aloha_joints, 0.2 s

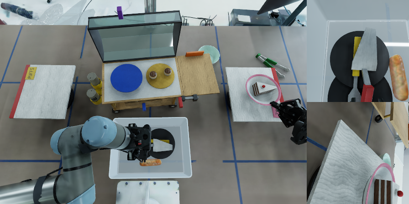R joints 25 -117 105 2 68 -43, 397 -530 161, 72 28 -63, 60 20 78, 4. L joints -17 -120 -105 -106 -103 8, 262 30 88, 0 -28 -96, -100 1 -1, 36. Camera 177 -26 811, 35 -1 -94, -2 -100 0
[-0.289, -2.102, -1.833, -1.851, -1.803, 0.136, 0.42, 0.432, -2.050, 1.827, 0.027, 1.182, -0.753, 0.04]

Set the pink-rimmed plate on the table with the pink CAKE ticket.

[-0.289, -2.102, -1.833, -1.851, -1.803, 0.136, 0.41, 0.411, -2.026, 1.788, 0.044, 1.162, -0.749, 0.00]
